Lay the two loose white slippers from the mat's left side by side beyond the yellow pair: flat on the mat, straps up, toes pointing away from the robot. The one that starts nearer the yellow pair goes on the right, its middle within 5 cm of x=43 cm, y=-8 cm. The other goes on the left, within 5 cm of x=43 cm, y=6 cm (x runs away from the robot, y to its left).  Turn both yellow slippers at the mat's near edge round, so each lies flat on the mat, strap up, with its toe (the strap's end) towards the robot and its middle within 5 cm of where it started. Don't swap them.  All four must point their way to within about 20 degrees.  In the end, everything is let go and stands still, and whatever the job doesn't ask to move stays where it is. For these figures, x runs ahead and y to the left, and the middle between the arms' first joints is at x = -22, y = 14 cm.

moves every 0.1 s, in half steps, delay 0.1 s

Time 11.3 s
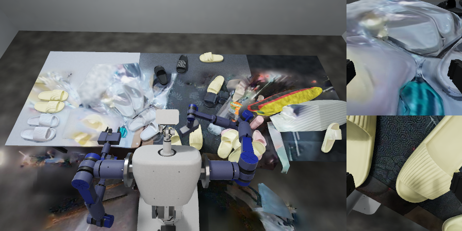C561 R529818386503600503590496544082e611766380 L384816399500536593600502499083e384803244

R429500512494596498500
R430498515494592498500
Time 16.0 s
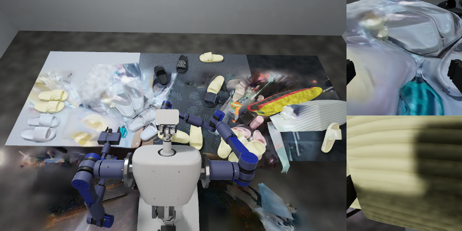C561 R492818386510599497598489486067e568765380 L384816399500536593600502499083e384803244

R503500473502414501490
R510500476500414500490
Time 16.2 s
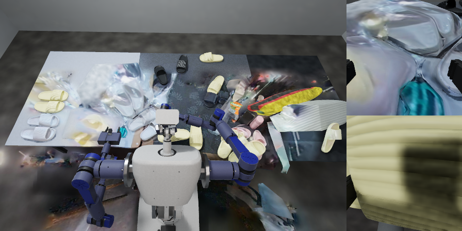C561 R491818383510599501598490520067e569763381 L384816399500536593600502499083e384803244

R513500479500414500490
R521500482502412501490
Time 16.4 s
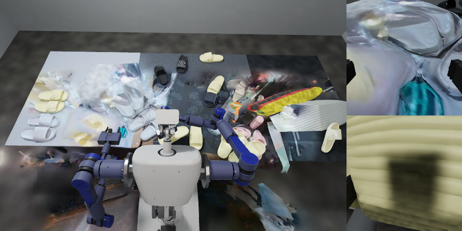C561 R492818380509600504585490551067e571760383 L384816399500536593600502499083e384803244

R525500483502410501490
R528506491501412498490
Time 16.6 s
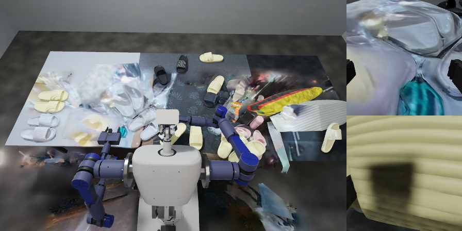C561 R494818378507600507563490577067e574758384 L384816399500536593600502499083e384803244

R531510496500414500490
R528532499500432500490e547506505
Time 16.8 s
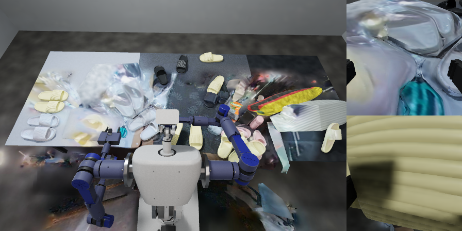C561 R497818377504600509533490594067e579756386 L384816399500536593600502499083e384803244

R523550501500448500490e539518498
R511570497500472500490
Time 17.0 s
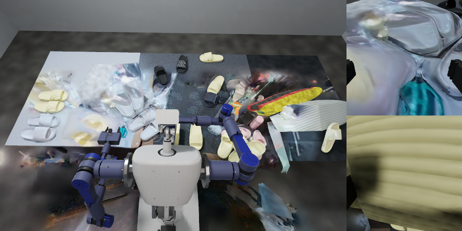C561 R500822378502599510510490599067e583756386 L384816399500536593600502499083e384803244

R504580499500492500490
R503574499
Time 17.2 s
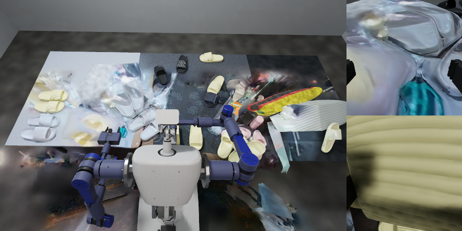C561 R501830378501599510502490599067e586759385 L384816399500536593600502499083e384803244

R502560501
R500536500
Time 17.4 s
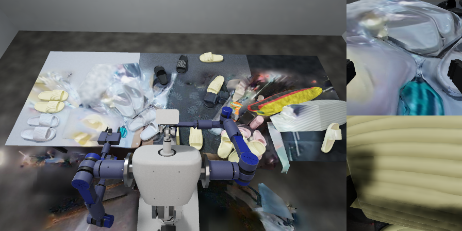C561 R501837378501599510501490599067e586763384 L384816399500536593600502499083e384803244

R501518498
R500510500500500500516
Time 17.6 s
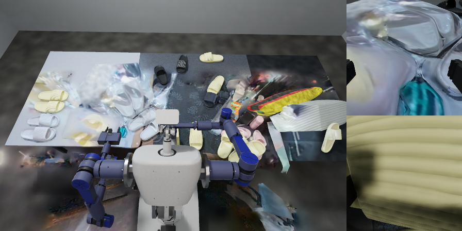C561 R501840377501600510501490600067e586765383 L384816399500536593600502499083e384803244

R500506500500500500516
R499504502502500501513
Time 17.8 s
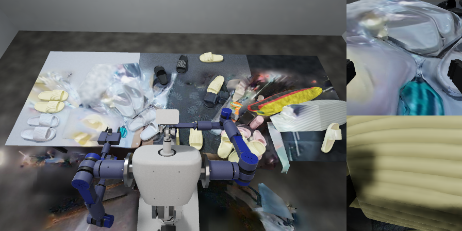C561 R501841377501600510501490599075e586765383 L384816399500536593600502499083e384803244

hold
hold
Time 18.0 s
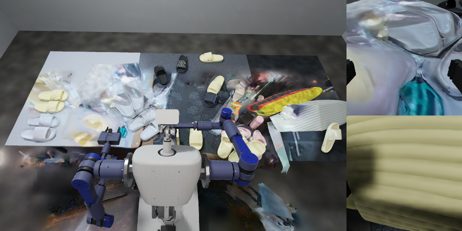C561 R501841378501599511501489599082e586765383 L384816399500536593600502499083e384803244

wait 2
R501486498
R499474496
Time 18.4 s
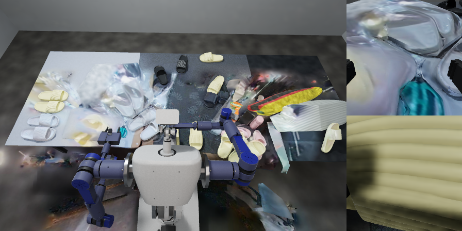C561 R501841378501599511501489599082e586765383 L384816399500536593600502499083e384803244

R497450495500504500500
R497428495
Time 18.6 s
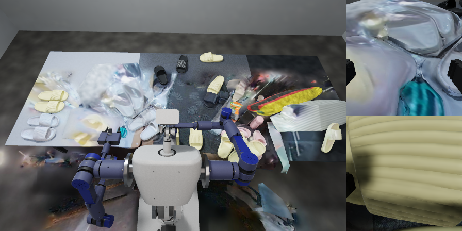C561 R501838377501599510502490599082e586763384 L384816399500536593600502499083e384803244

R486430504506526506495
R475442513511548512495
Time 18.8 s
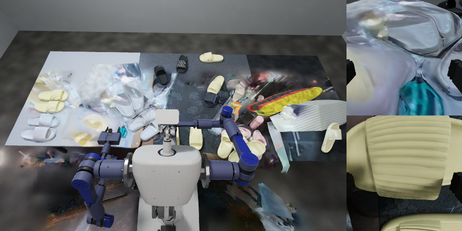C561 R501830377500599511508489599081e585761385 L384816399500536593600502499083e384803244

R463456521517566518489
R455466527520582523491
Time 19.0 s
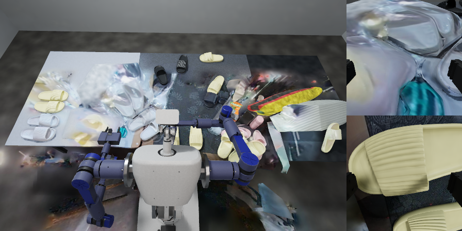C561 R497824379498599517530485594075e583760385 L384816399500536593600502499083e384803244

R453476528518584529487
R453480528517584531490
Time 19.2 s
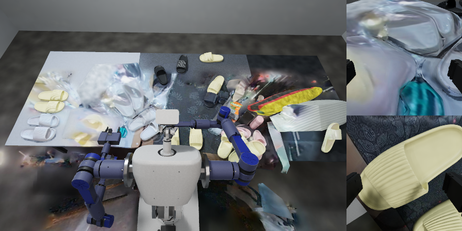C561 R493821382495597525560483578066e579762384 L384816399500536593600502499083e384803244

R453488528515586537487e462554468
R450494530516586541491e463562460
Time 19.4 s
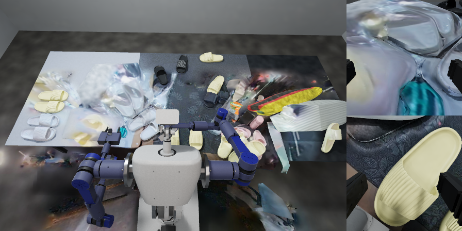C561 R488819385493594534584488552057e576766381 L384816399500536593600502499083e384803244

R453500528515582543488
R451500526514578547491
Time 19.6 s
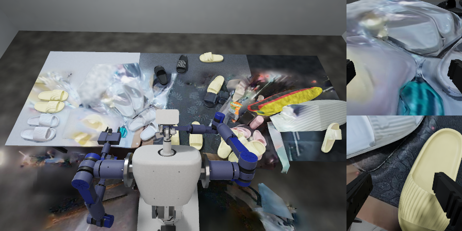C561 R483819389491590542598500521049e572772377 L384816399500536593600502499083e384803244

R453500528511576550491
R453500528509574554494
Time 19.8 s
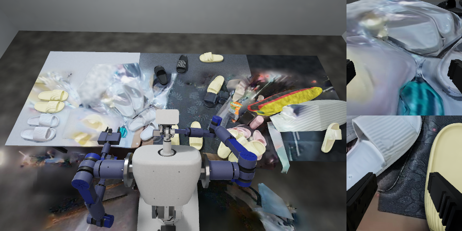C561 R478819392488586550598518492041e569778373 L384816399500536593600502499083e384803244

R453500528509572556500
R453502527508570558500
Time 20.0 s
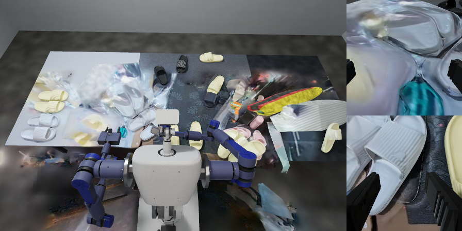C561 R473819395486581557586539466038e565783368 L384816399500536593600502499083e384803244

R455506527507566561500
R456508525507564561500
